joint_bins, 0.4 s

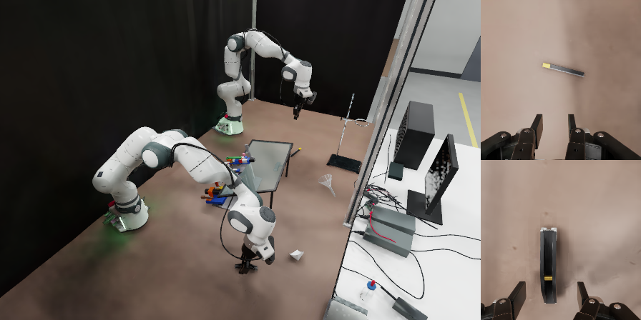R joints 18 45 -14 -91 5 120 -23, 625 -491 26, -25 -12 -96, 41 -91 1, 62. L joints -37 -7 29 -126 6 117 -12, 497 489 283, -5 2 -100, 4 -100 -2, 33. Camera 954 -1103 1122, -39 70 -60, 88 48 0

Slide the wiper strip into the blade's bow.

128 128 128 128 128 128 128 178 128 128 128 128 128 128 128 94
